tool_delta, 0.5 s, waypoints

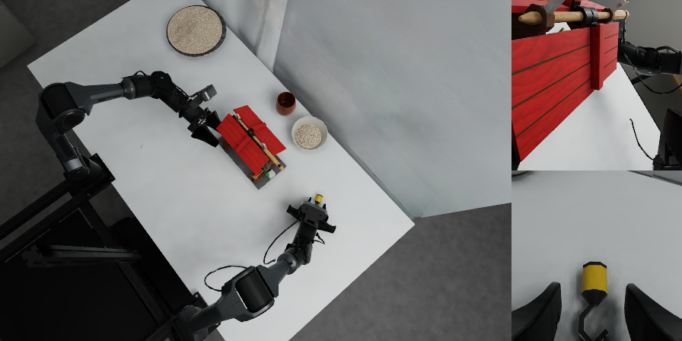R 204 1104 172, 36 56 75, 90 0 -43, 46. L -114 933 357, 73 36 -58, -14 -75 -64, 96. Camera 1132, 0 97 26, 100 0 0

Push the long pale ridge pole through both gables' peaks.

R500500500500500500501 L504499500500501501501
